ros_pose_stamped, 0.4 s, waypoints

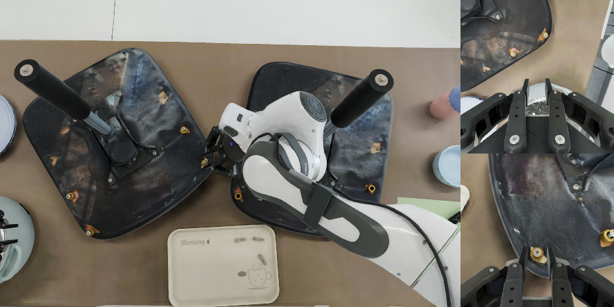R 550 66 95, -21 61 -76, 95 33 0, 27. L 377 439 273, 0 -1 -100, -100 -7 0, 26. Camera 450 15 874, 15 -1 -99, 1 -100 1
right_pose: {position: {x: 0.5501, y: 0.0664, z: 0.0954}, orientation: {x: -0.545, y: -0.765, z: -0.201, w: 0.280}}
right_gripper: {position: 0.0269}
left_pose: {position: {x: 0.3768, y: 0.4392, z: 0.2734}, orientation: {x: 0.731, y: -0.682, z: 0.004, w: 0.004}}
left_gripper: {position: 0.0264}

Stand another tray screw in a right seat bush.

right_pose: {position: {x: 0.5184, y: 0.0541, z: 0.1233}, orientation: {x: -0.568, y: -0.776, z: -0.150, w: 0.229}}
right_gripper: {position: 0.0265}
left_pose: {position: {x: 0.3776, y: 0.4401, z: 0.2732}, orientation: {x: 0.730, y: -0.683, z: 0.001, w: 0.006}}
left_gripper: {position: 0.0265}
